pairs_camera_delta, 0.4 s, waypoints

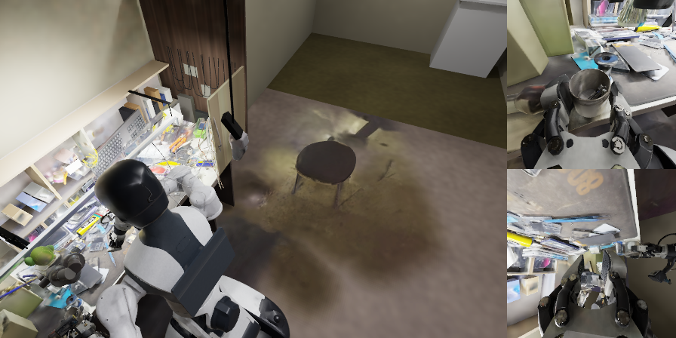R -648 361 1276, -49 78 38, 54 62 -57, 29. L -741 605 1147, -77 -40 50, 64 -57 52, 59. Camera 1293, 0 -67 -74

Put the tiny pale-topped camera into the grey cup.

R: position x=+0 y=+1 z=-1 rotation rx=+0.0 ry=+0.1 rz=+0.1 grip=+1 | L: position x=+0 y=+0 z=+1 rotation rx=-0.1 ry=-0.1 rz=+0.0 grip=+14
